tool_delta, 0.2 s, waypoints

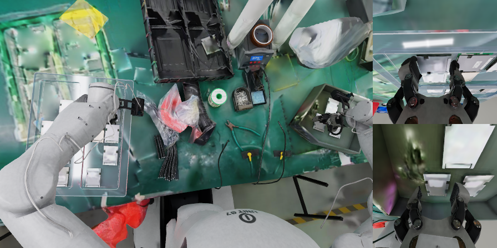R 759 938 94, 0 100 0, 95 0 -31, 75. L -150 956 124, 0 100 0, -5 0 -100, 72. Camera 970, 15 99 8, 99 -15 0

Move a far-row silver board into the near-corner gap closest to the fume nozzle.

R500500491500500500501 L499500491500500500486
